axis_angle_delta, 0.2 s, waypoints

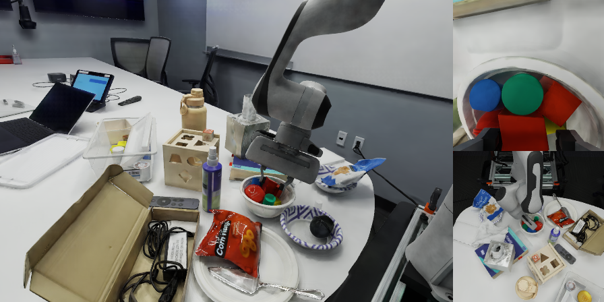R 394 48 77, -1 46 -89, -80 -54 -26, 44. Camera 81 568 459, 62 -64 -44, -70 -71 6

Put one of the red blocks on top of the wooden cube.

position: 0.4 0.2 -0.4; rotation: -0.42 -0.91 0.06 2.2; gripper: 4.5
